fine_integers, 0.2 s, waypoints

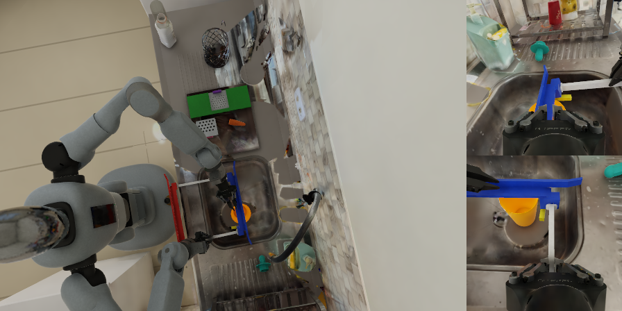R 414 -197 13, 41 -3 -91, 1 -100 3, 10. L 540 -91 52, 22 -81 -55, -97 -15 -17, 11. Camera 537 16 1456, 3 9 -100, 98 -19 1
41376,-19721,1253,30418,203,6608,984,53992,-9063,5171,17436,-16425,11081,1063

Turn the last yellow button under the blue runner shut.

41376,-19721,1253,30418,203,6608,0,51143,-11270,2983,17591,-16179,12667,0
